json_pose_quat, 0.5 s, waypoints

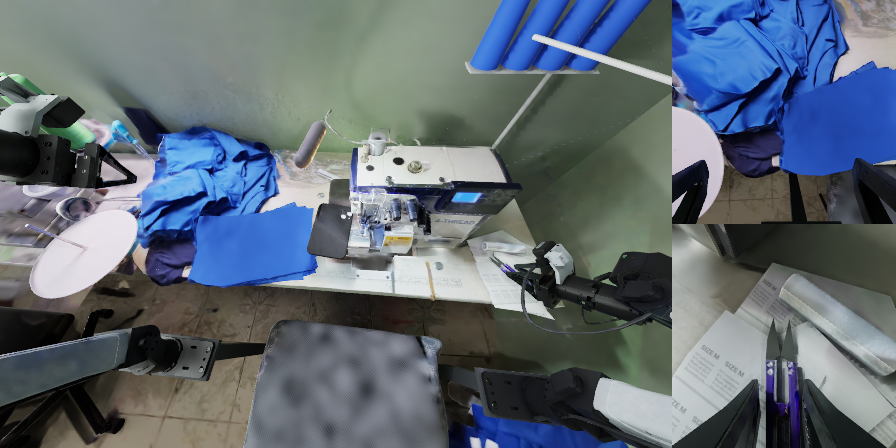R 262 -442 30, 55 42 -72, 64 -77 3, 31. L 278 447 314, 46 1 -89, 1 -100 0, 98. Camera 62 -3 566, 50 8 -86, 9 -100 -4
{"right": {"position": [0.262, -0.442, 0.030], "rotation": [0.112, -0.871, -0.320, -0.356], "gripper": 0.031}, "left": {"position": [0.278, 0.447, 0.314], "rotation": [0.003, -0.971, -0.004, -0.237], "gripper": 0.098}}

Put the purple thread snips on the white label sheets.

{"right": {"position": [0.251, -0.433, 0.041], "rotation": [0.138, -0.869, -0.314, -0.358], "gripper": 0.032}}
